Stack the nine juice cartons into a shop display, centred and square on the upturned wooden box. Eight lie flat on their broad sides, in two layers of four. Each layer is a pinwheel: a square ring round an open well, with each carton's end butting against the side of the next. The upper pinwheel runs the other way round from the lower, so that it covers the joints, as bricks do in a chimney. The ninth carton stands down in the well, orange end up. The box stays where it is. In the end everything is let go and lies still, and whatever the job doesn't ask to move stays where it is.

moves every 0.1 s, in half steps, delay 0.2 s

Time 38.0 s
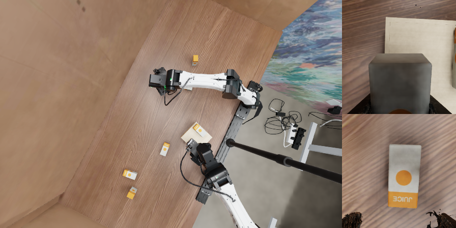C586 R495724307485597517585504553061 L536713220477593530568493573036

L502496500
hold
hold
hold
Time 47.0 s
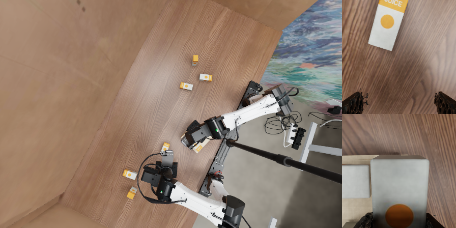C586 R531712239474595482430495571036 L497711197501599512600499494060

R513510497 L497494497
R511510496 L498496500
R509506496
R505502495
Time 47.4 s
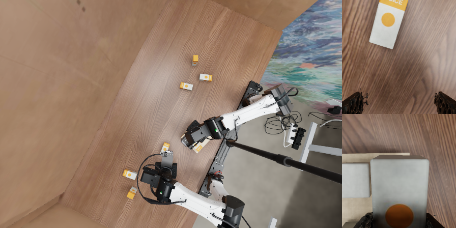C586 R532713239475595482430495571036 L497711197501599512600500493060

R505500497
hold
hold
R500496498
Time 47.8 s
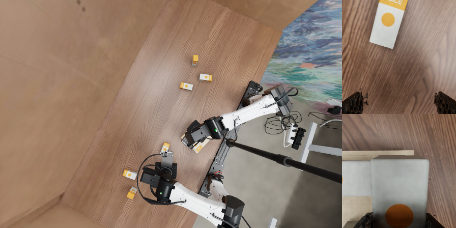C586 R533714239476595481430496571036 L497711197501599512600500493060

R500496498
R500496498
R500496498
R500496500
R500496500
R500496500
R498496500
R498496500
R498496500
R498496500
R498496500
R498496500
R498496500
hold
R497508503500502498490
R495520505501502494490
R495532505502502492490
R495542503502502490490
R498544501505502489490
R502548500505500487490
R502544500505500487504
R502542500505500489500
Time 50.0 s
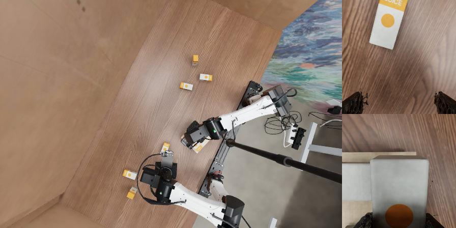C586 R532716239477596481430497571036 L497711197502599513600499492060

R502540500505500489490
R504538499505500489490
R504536499505500489490
R504532499504500491490
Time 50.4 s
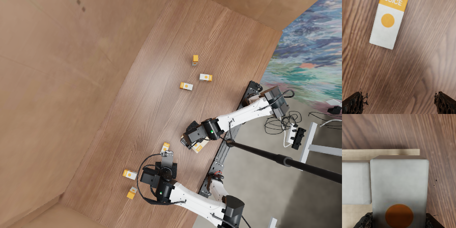C586 R533719239480597483429498571036 L497711197502599513600499492060

R504528499504500491490
R504528499504500491490
R506528499504500491490
R506526501504500491490
